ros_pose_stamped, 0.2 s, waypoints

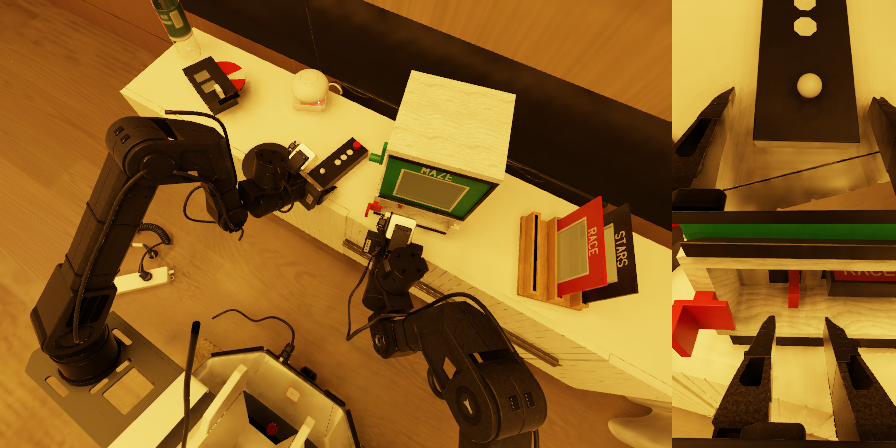R 460 -6 329, 92 24 -32, 25 -97 0, 27. L 479 202 288, 84 -19 -50, -22 -97 0, 80. Camera 183 -33 919, 32 21 -92, 54 -84 0
right_pose: {position: {x: 0.4596, y: -0.0058, z: 0.3294}, orientation: {x: -0.805, y: -0.103, z: -0.580, w: 0.075}}
right_gripper: {position: 0.0265}
left_pose: {position: {x: 0.4790, y: 0.2025, z: 0.2879}, orientation: {x: 0.861, y: -0.098, z: 0.496, w: 0.055}}
left_gripper: {position: 0.0800}

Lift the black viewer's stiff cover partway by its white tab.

right_pose: {position: {x: 0.4594, y: -0.0063, z: 0.3270}, orientation: {x: -0.805, y: -0.104, z: -0.580, w: 0.074}}
right_gripper: {position: 0.0254}
left_pose: {position: {x: 0.4475, y: 0.2007, z: 0.3108}, orientation: {x: 0.863, y: -0.105, z: 0.489, w: 0.069}}
left_gripper: {position: 0.0799}
